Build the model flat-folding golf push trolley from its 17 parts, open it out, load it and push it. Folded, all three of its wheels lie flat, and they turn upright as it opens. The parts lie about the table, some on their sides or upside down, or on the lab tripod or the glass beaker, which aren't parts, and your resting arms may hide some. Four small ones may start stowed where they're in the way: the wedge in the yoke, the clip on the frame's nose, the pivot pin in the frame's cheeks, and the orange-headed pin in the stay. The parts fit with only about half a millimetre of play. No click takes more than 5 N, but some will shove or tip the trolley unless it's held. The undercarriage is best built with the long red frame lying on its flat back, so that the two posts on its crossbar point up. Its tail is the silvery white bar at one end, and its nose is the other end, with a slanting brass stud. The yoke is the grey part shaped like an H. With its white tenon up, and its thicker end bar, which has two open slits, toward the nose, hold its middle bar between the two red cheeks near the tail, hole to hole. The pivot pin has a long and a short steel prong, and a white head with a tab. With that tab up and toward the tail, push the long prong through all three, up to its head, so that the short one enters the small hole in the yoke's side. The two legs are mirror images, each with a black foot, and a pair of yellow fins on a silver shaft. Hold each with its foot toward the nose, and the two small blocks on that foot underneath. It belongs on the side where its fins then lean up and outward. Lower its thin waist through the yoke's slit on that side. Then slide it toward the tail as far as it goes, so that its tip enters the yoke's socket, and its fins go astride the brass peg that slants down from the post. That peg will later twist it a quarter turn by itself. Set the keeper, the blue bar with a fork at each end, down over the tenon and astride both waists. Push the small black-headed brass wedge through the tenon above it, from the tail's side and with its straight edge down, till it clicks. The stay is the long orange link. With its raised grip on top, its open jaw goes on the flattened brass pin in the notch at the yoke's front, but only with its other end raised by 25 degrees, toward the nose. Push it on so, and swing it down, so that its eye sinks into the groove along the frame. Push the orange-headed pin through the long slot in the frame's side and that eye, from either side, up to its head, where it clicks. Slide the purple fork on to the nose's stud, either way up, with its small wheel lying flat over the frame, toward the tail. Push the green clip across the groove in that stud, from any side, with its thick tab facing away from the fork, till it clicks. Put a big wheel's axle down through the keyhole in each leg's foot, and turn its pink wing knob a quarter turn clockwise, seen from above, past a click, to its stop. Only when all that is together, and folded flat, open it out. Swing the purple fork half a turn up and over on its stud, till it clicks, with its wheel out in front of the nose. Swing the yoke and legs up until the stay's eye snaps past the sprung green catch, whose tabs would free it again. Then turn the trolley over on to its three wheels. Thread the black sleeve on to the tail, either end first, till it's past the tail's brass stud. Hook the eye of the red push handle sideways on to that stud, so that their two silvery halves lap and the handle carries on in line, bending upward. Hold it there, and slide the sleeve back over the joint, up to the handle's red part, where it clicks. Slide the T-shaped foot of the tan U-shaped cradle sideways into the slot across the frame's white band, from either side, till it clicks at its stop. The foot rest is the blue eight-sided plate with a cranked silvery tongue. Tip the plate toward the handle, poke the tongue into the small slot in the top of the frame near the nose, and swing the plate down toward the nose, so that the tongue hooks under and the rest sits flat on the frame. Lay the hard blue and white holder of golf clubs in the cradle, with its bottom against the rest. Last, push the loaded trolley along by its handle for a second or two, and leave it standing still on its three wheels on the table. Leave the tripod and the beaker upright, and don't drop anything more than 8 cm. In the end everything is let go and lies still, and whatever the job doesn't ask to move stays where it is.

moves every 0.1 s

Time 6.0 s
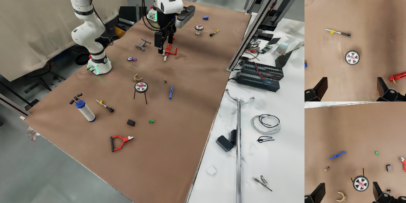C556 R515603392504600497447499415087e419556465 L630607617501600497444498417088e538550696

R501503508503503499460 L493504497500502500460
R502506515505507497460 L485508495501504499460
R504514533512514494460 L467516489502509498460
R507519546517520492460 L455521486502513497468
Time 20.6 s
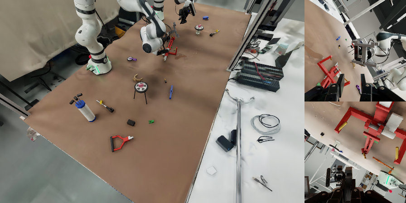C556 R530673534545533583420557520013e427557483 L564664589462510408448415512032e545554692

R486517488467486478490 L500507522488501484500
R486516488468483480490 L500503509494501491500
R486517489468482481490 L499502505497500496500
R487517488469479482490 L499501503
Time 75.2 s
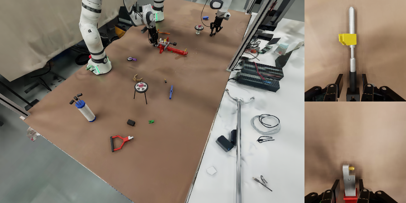C556 R506711568522597487546501589039e435567513 L664712616495600498565502424037e570591662

R500502501 L501504499
L502502499
L502501499
hold
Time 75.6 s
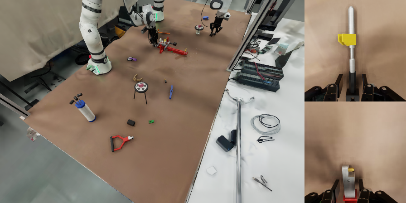C556 R506712568523597488546501589039e435567513 L664713616495600498565502424037e570591662

hold
hold
hold
hold
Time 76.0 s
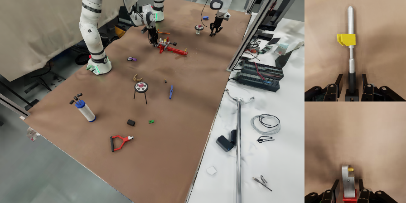C556 R506712568523597488546500589039e435567513 L664713616495600498565502424037e570592662

hold
hold
R500500499501500500461 L500500500500500500463
R500500499501500500461 L500499500500500500463
R500500499500499500464 L500499500500500500465
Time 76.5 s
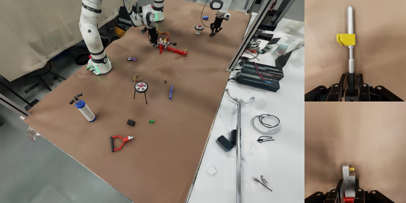C556 R506712568523597488546500589023e435567513 L664713616495600498565502424021e570592662

R500500501499499500475 L500500500500500500475
R500500501500500500479 L500500501500500500484
R500500501500500500479 L500500501500500500487
R500500501500500500479 L499500501500500500487
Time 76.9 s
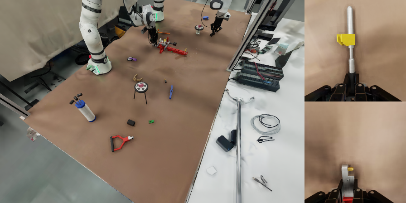C556 R506711568523597488546500589021e435567513 L664713616495600498565502424013e570591662

L499500500500500500488
hold
L499492500
L499483500
L489472494500511500490
L479469488500522499490
